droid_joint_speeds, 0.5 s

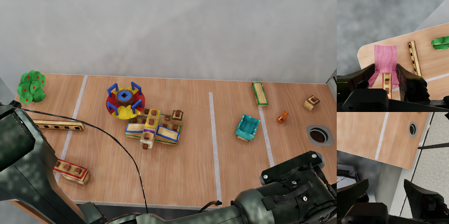R joints -69 43 -32 -4 55 -85, 58 -319 143, 14 -45 -88, 28 -84 47, 85. L joints 46 95 -63 10 51 -34, 211 426 93, 5 26 -97, 97 -26 -2, 51. Camera -112 -31 712, 58 3 -81, 6 -100 0

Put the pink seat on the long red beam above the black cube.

[0.00, 0.00, 0.00, 0.00, 0.00, 0.00, 0.14, -0.01, -0.01, 0.03, 0.02, -0.03, -0.01, 0.90]
